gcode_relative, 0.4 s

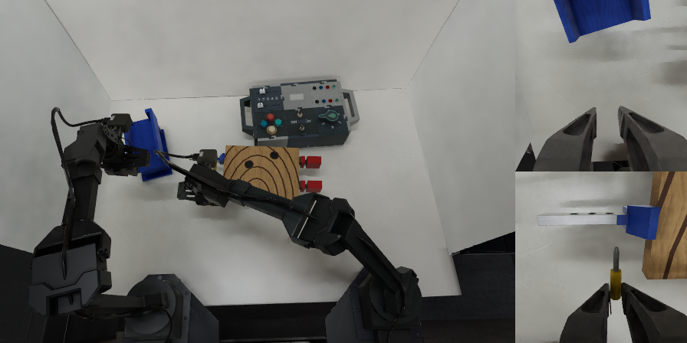R 272 160 116, 1 -2 -100, -7 -100 2, 9. L 329 363 216, 0 0 -100, -8 -100 0, 18. Camera -20 32 1017, 39 -1 -92, -4 -100 -1

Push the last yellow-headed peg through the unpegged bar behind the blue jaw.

T1 G91 G1 X1.8 Y-0.4 Z-12.2 A0.0 B0.0 C0.0 S0.0
T2 G91 G1 X0.0 Y0.0 Z0.0 A0.0 B0.0 C0.0 S18.2
